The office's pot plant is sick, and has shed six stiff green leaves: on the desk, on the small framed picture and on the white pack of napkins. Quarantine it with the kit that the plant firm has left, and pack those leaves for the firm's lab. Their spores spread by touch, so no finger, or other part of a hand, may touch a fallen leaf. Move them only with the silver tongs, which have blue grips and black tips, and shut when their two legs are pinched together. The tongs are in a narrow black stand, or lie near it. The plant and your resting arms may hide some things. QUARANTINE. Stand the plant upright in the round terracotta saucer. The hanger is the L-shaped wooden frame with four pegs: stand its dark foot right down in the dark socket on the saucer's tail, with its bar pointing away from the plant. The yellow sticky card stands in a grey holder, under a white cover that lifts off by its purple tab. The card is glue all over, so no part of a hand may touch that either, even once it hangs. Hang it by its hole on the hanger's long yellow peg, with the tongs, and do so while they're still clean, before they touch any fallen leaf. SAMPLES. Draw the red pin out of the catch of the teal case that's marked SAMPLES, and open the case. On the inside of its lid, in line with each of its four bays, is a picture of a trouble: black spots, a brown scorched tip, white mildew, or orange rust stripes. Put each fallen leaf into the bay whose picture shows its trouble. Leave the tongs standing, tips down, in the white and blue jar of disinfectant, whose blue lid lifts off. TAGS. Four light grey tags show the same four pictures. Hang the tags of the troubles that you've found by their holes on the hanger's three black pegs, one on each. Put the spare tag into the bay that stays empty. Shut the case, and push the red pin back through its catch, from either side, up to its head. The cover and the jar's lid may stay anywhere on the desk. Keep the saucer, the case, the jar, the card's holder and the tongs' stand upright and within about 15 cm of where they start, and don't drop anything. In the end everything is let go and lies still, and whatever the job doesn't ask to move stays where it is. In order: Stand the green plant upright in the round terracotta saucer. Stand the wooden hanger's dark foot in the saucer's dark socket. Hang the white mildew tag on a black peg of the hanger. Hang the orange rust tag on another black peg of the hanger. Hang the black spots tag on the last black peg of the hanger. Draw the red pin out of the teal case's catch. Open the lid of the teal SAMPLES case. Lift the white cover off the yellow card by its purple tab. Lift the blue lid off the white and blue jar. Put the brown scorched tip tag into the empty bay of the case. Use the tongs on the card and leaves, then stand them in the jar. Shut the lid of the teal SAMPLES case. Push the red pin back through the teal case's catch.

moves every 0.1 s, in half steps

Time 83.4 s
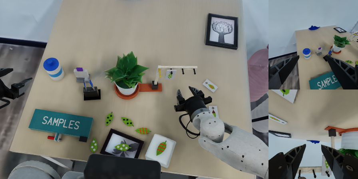C564 R553721359481549585404507474046e611652252 L403677349538557573589498455080e387670230

R556514525473486484505
R556512525473486484500
R554510526473484484500
R554508528475484484500
